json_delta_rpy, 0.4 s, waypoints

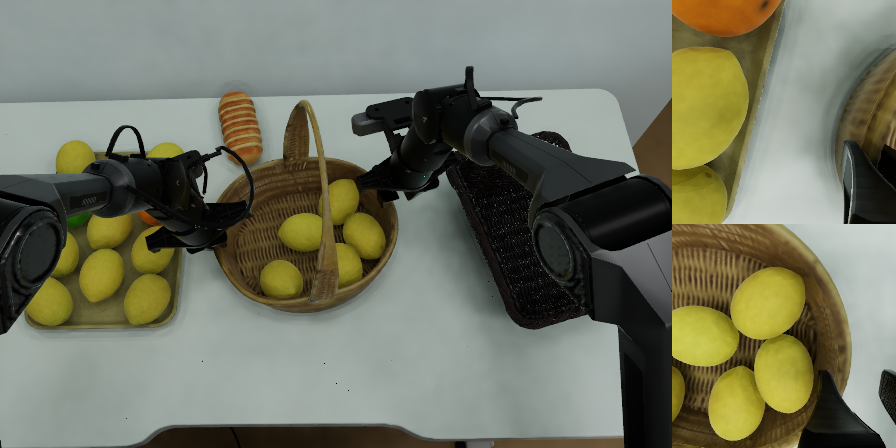R 444 -107 104, 8 12 -99, 34 -94 -8, 34. L 390 155 65, 18 -17 -97, 27 -94 21, 7. Camera -1 6 849, 47 -3 -88, -2 -100 2

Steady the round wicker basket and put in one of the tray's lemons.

{"right": {"position": {"x": 2.3, "y": 3.0, "z": -40.7}, "rotation": {"roll": -0.3, "pitch": 0.2, "yaw": 1.8}, "grip": 0.31}, "left": {"position": {"x": -0.9, "y": 3.6, "z": -1.0}, "rotation": {"roll": 0.3, "pitch": 0.1, "yaw": -0.1}, "grip": 0.02}}
